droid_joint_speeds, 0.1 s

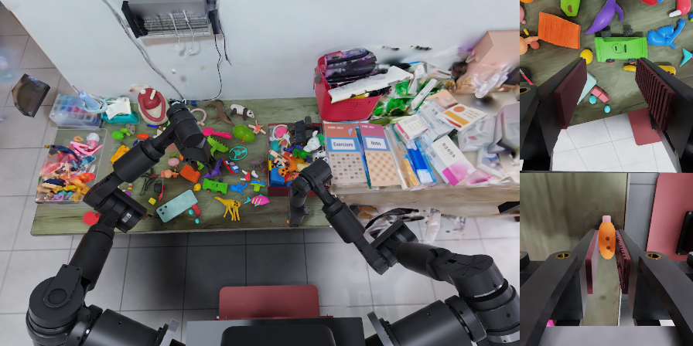R joints -63 101 81 -95 8 112 130, 358 -93 21, 0 0 -100, -100 -1 0, 16. L joints 23 77 -58 -74 -54 112 -45, 511 223 176, 1 -1 -100, -28 -96 1, 47. Camera 11 16 1253, 41 0 -91, -2 -100 -2

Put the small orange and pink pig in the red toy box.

[0.21, -0.01, 0.07, -0.18, 0.04, 0.41, -0.01, 1.00, 0.00, 0.00, 0.00, 0.00, 0.00, 0.00, 0.00, 0.44]
